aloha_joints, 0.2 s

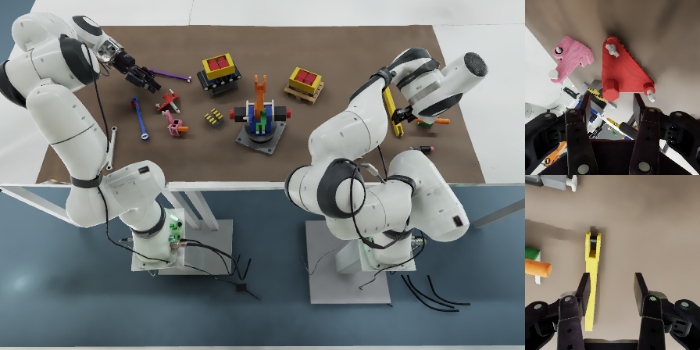R joints -71 -76 56 -166 67 99 108, 327 -464 106, 23 7 -97, -20 98 2, 47. L joints 25 33 -10 -94 -29 79 -76, 497 446 77, -42 -75 -52, 82 -7 -57, 48. Camera -294 6 982, 42 2 -91, 1 -100 -2
[0.444, 0.578, -0.176, -1.645, -0.515, 1.379, -1.325, 0.54, -1.232, -1.333, 0.976, -2.896, 1.166, 1.729, 1.888, 0.53]

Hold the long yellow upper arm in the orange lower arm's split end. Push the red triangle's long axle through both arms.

[0.445, 0.570, -0.176, -1.654, -0.515, 1.382, -1.322, 0.54, -1.256, -1.353, 1.049, -2.941, 1.235, 1.788, 1.950, 0.53]
